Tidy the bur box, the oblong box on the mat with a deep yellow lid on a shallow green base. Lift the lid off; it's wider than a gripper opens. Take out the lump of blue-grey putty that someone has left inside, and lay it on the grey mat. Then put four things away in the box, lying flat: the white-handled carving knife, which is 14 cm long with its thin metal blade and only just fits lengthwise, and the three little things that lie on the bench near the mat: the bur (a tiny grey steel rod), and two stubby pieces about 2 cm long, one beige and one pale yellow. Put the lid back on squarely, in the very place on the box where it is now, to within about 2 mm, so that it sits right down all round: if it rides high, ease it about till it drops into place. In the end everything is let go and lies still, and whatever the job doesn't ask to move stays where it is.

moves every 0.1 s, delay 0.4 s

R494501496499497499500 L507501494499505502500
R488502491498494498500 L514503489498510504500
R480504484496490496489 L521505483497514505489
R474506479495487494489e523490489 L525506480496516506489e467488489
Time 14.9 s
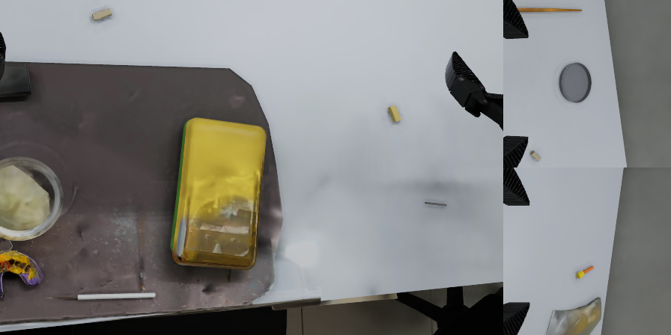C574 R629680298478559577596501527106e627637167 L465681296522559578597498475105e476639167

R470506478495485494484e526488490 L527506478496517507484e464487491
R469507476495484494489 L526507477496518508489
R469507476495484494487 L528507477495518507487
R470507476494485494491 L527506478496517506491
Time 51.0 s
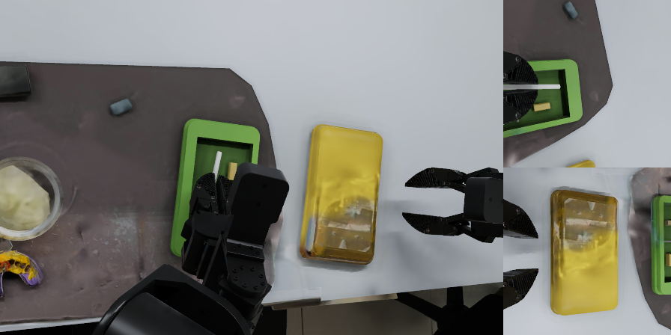C574 R614700243463593504510500599036e665610165 L543698250511585552598499480005e496637151

L503502505500497500495
L502500502
Le494501504
Le494501503
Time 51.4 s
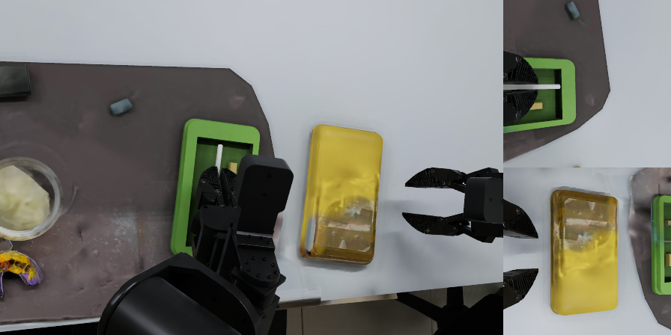C574 R614700243463593504510500599036e665610165 L544699252506585552599499488006e496638154

hold
hold
hold
hold
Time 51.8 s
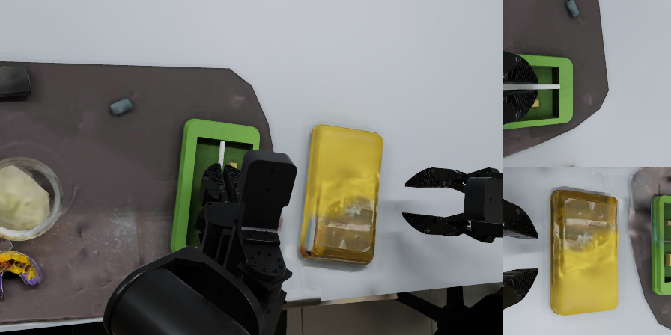C574 R614700243463593504510500599036e665610165 L545699253506585552600499490006e495639156

hold
hold
hold
hold
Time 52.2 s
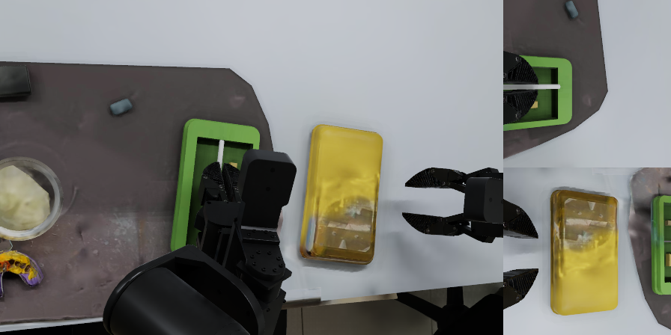C574 R614700243463593504510500599036e665610165 L545699253506585552600499490006e495639156

L500508500
L500515500
L500519499
L500518500e482503512
L500514500e479503514
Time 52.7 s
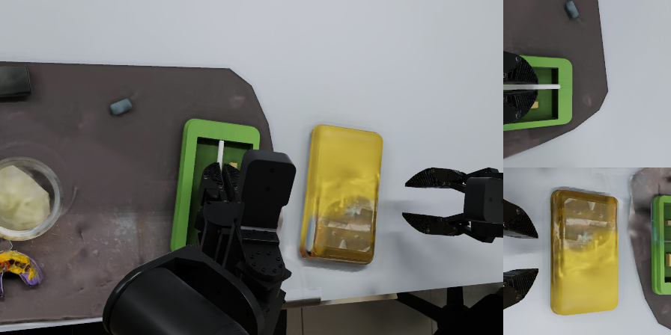C574 R614700243463593504510500599036e665610165 L545700253506585552600499490006e494639157

L498510502
L501504501501501500514
L501501500501500500510
L500500501500500500508
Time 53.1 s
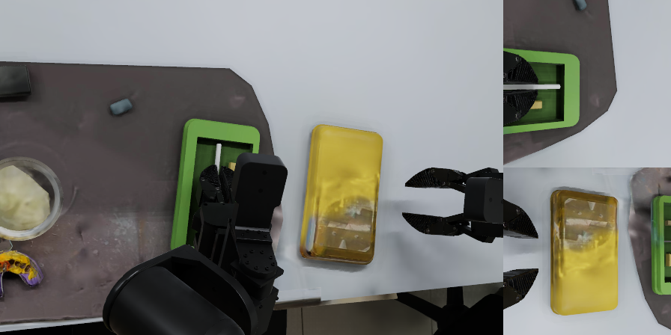C574 R614700243463593504510500599036e665610165 L545707252506585552600499491006e490640158

Le498501503
hold
hold
hold
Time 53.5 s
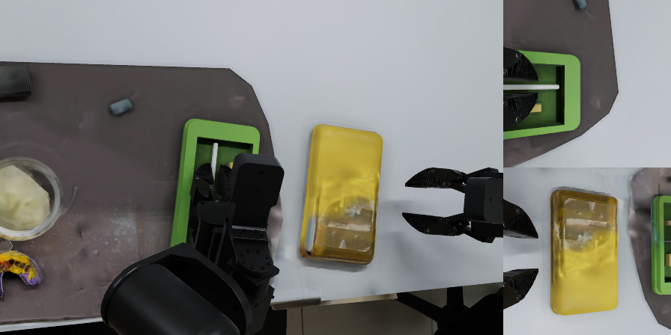C574 R614700243463593504510500599036e665610165 L545708253506585553600499490014e488640160

L501490500
L502479499
L506477500500505500500
L509483498499511501500e483502522
